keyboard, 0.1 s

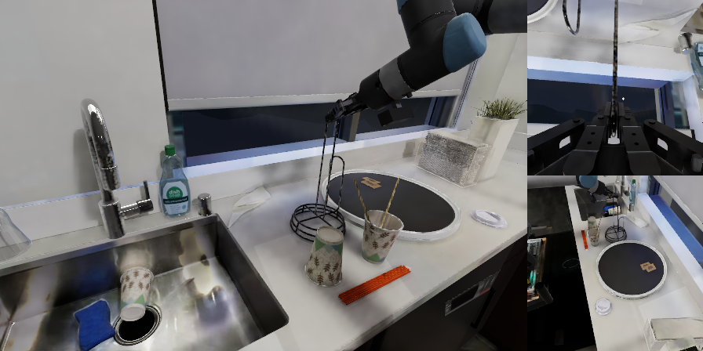R 181 123 648, -50 58 64, -79 0 -61, 5. Camera 457, 1 41 91, 100 -3 0

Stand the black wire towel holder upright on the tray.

> a1 r17 w2 x5
